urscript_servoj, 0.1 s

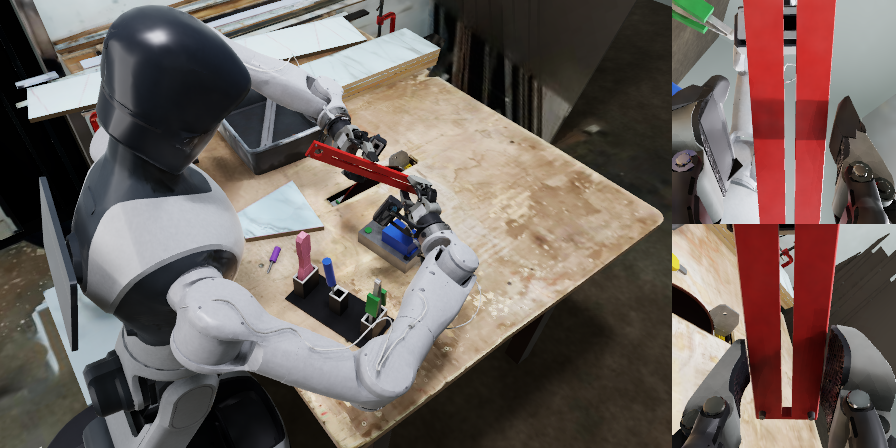R joints -18 -51 20 -69 -87 -15 -47, 555 -37 223, 24 97 10, 46 -20 87, 43. L joints 144 58 -131 -81 -127 1 -62, 459 9 281, -8 -98 -18, 47 -20 86, 54. Camera -51 -719 1037, 35 59 -73, 86 -51 0
servoj([-0.3082, -0.8930, 0.3425, -1.2127, -1.5203, -0.2543, -0.8171]) # right
rq_move(165) # right
servoj([2.5071, 1.0141, -2.2802, -1.4191, -2.2123, 0.0220, -1.0847]) # left
rq_move(142) # left

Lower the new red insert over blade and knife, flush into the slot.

rq_move(255) # right
servoj([2.5028, 1.0116, -2.2812, -1.4294, -2.2126, 0.0115, -1.0799]) # left
rq_move(232) # left
